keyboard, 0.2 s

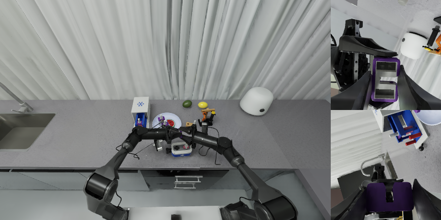R 76 600 391, -85 23 48, 7 94 -34, 49. L 58 598 390, 96 23 16, -23 34 91, 29. Camera 822, -2 73 68, 100 2 0

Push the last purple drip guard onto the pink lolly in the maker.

R> x42 L> z15
